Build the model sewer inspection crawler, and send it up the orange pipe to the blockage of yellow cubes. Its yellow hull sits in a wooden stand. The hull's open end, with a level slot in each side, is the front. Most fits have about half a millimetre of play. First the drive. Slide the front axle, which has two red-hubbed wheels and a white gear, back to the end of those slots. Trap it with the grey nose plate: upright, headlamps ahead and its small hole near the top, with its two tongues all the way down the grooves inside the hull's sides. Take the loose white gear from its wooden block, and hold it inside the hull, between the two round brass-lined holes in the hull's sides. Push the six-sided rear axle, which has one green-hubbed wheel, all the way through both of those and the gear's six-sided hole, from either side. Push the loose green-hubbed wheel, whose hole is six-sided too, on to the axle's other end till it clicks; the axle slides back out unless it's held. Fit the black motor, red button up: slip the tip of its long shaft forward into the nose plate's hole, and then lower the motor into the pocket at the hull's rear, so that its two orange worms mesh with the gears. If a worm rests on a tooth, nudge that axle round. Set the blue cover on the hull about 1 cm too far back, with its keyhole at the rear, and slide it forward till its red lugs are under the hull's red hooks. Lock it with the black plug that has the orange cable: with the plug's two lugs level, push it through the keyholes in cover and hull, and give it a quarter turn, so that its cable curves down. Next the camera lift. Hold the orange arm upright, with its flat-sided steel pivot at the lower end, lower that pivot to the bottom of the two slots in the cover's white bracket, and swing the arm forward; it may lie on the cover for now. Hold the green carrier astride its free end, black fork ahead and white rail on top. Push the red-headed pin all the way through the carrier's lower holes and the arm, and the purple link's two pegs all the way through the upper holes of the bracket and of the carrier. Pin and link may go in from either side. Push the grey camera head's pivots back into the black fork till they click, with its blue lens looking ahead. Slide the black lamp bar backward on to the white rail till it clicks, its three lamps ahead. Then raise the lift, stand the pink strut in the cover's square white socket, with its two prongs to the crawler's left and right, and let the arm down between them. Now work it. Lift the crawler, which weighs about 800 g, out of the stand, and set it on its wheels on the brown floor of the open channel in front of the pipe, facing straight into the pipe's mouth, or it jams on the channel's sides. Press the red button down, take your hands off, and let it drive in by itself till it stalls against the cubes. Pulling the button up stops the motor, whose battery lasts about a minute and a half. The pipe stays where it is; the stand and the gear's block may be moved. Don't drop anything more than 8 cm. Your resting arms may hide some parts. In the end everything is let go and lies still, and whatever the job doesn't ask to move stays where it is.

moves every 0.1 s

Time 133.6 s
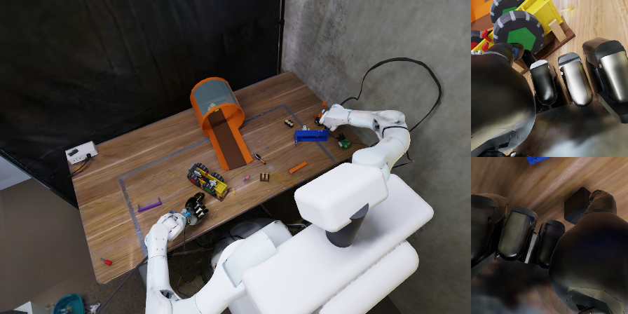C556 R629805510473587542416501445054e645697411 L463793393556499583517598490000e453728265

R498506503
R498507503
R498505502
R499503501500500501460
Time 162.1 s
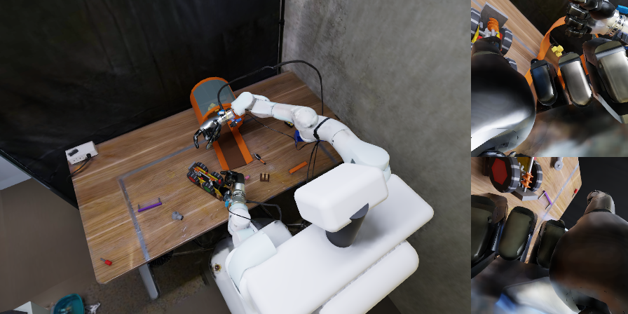C556 R467756432465517408580454461048e573700418 L483772402420514558559501581047e525749258

R517491497505496505511
R533481493509493511511
R554476497514490516505
R563477502517489519500
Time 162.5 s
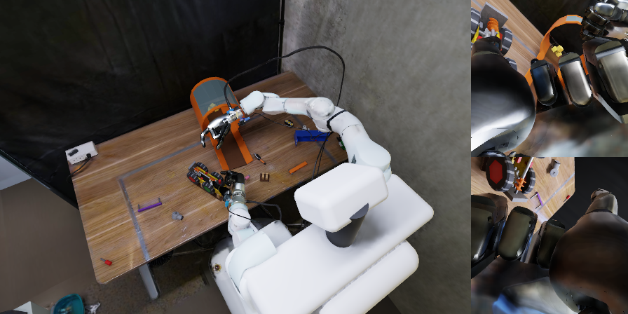C556 R480750429472526408590475465057e589695424 L483772402420513558559501581047e525749258

R567482506517490521500
R568485508517492522500
R570490510517495522500
R570493511515497522500e546516494
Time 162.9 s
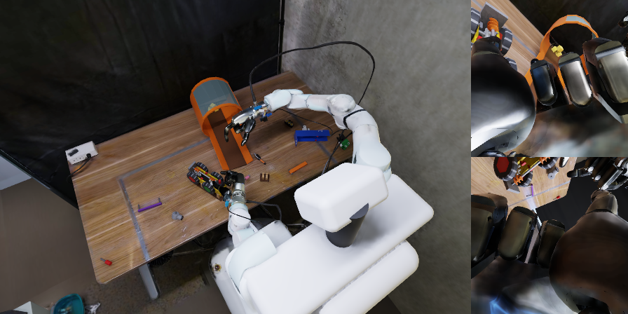C556 R506744431473540413596513476057e607694426 L483772402420513558559501581047e525749258

R557496511511499516500e538519492
R541498512506503512500
R534498510505503510500
R536500510506502509500
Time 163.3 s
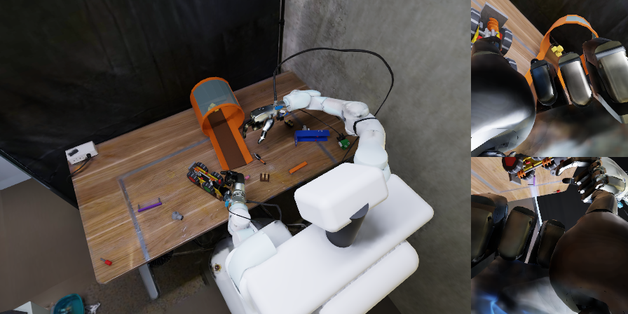C556 R522743434466545418593530478057e619701422 L483772402420513558559501581047e525749258

R535501511505504508500
R537501511503506508500e528547471
R542503512503507508500e525547468
R543504512504508508500e520545467
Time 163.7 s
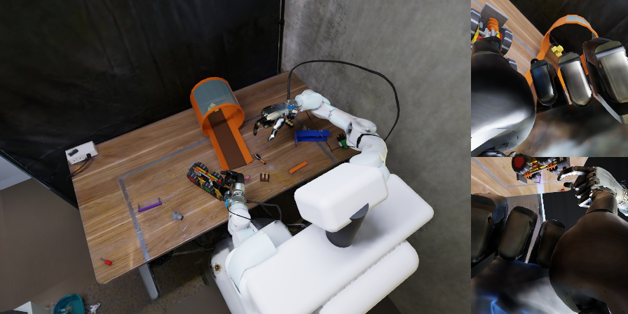C556 R532743437460547421590538477057e625713416 L483772402420513558559501581047e525749258

R555507517504513506500e531538463
R567510522504518505500
R573517527503524498500
R571520527502526493500
